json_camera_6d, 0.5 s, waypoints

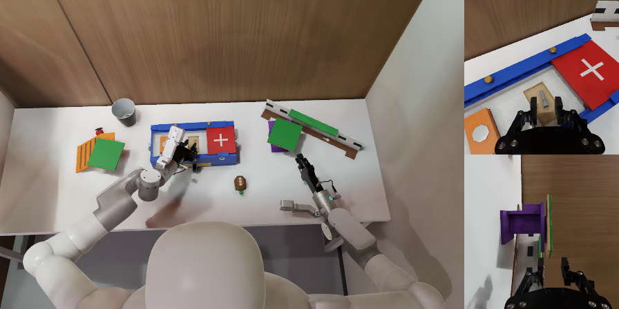R 235 18 1253, -40 -83 39, 1 -43 -90, 24. L -147 -33 1260, 37 -49 79, 90 40 -17, 24. Camera 1228, 1 -43 -90
{"right": {"position": [0.235, 0.018, 1.253], "rotation": [-0.917, 0.357, -0.179, 0.007, -0.433, -0.901], "gripper": 0.024}, "left": {"position": [-0.147, -0.033, 1.260], "rotation": [0.232, -0.777, -0.585, 0.901, 0.398, -0.172], "gripper": 0.024}}

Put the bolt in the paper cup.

{"right": {"position": [0.235, 0.019, 1.253], "rotation": [-0.917, 0.357, -0.178, 0.006, -0.434, -0.901], "gripper": 0.023}, "left": {"position": [-0.139, -0.030, 1.301], "rotation": [0.225, -0.778, -0.586, 0.901, 0.396, -0.179], "gripper": 0.024}}
